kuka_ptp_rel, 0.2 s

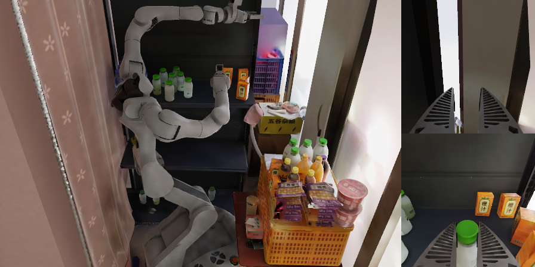R joints -18 8 -63 -70 55 -41 1, 566 428 696, 34 85 -41, 93 -38 0, 44. L joints -77 45 154 -92 -137 7 29, 782 381 1086, 97 17 -16, 17 -98 0, 58. Camera -281 -1383 1661, 31 77 -56, 93 -37 0

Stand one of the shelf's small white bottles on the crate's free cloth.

R: PTP_REL {A1 -0.09, A2 -0.05, A3 -0.04, A4 -0.08, A5 -0.02, A6 0.04, A7 -0.01}
R: GRIP(0.0)
L: GRIP(59.1)
